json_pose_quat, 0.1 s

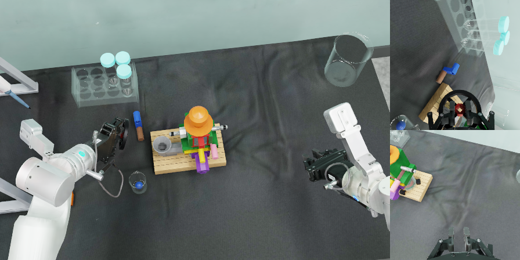R 444 -210 174, 66 26 -70, 37 -93 0, 16. L 561 189 124, 63 -41 -66, 56 -35 75, 16. Camera 86 69 1083, 44 -5 -90, -11 -99 0
{"right": {"position": [0.444, -0.210, 0.174], "rotation": [0.073, -0.906, -0.176, -0.378], "gripper": 0.016}, "left": {"position": [0.561, 0.189, 0.124], "rotation": [0.364, 0.797, 0.441, 0.196], "gripper": 0.016}}

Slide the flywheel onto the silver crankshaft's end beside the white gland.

{"right": {"rotation": [0.073, -0.906, -0.175, -0.378], "gripper": 0.015}, "left": {"position": [0.553, 0.168, 0.125], "rotation": [0.377, 0.767, 0.499, 0.146], "gripper": 0.000}}
